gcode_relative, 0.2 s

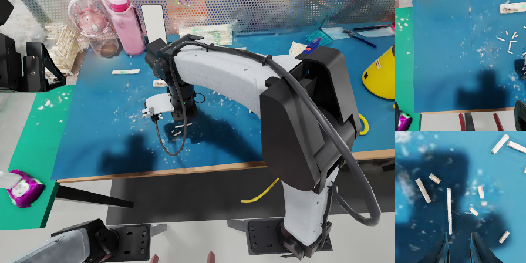R 333 35 54, 6 5 -100, 97 21 7, 20. L 271 278 302, 46 1 -89, 0 -100 -1, 98. Camera 51 4 543, 42 -2 -91, -4 -100 0

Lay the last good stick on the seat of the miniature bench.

T1 G91 G1 X0.8 Y-0.6 Z1.0 A0.1 B-0.1 C-0.1 S20.4
T2 G91 G1 X0.0 Y0.0 Z0.0 A0.0 B0.0 C0.0 S98.2
